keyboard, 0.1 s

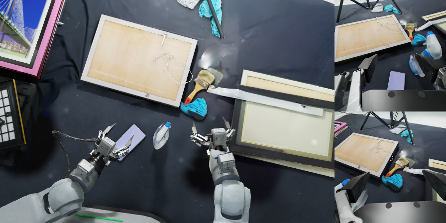R 142 1007 106, -13 59 80, 99 2 14, 101. L -150 1025 68, 46 57 69, 83 0 -56, 74. Camera 1246, 0 99 13, 100 0 0

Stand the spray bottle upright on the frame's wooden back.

L> d5 s4
